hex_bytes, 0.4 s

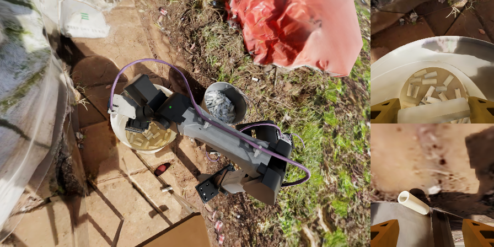R 384 878 188, -8 84 53, -99 -4 -9, 54. L -70 520 168, -53 84 14, 12 -8 99, 58. Camera 930, 23 93 28, 97 -24 0

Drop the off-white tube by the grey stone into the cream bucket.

7FE81D8027F37F88036AE6918A987E84C7878C7D11
